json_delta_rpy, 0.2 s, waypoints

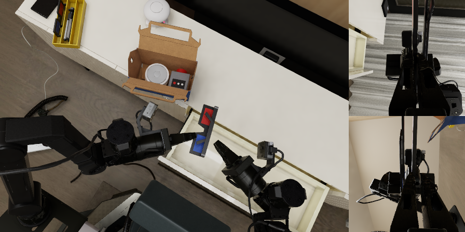R 367 -26 236, 32 95 3, -11 7 -99, 10. L 355 33 243, 68 -73 -11, 10 -5 99, 5. Camera 277 43 869, 15 9 -98, 51 -86 0

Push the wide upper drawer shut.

{"right": {"position": {"x": -10.1, "y": -18.7, "z": -14.4}, "rotation": {"roll": -6.5, "pitch": -2.9, "yaw": 1.1}, "grip": 0.07}, "left": {"position": {"x": 0.6, "y": 2.7, "z": 2.5}, "rotation": {"roll": -0.1, "pitch": -0.2, "yaw": 0.2}, "grip": 0.00}}
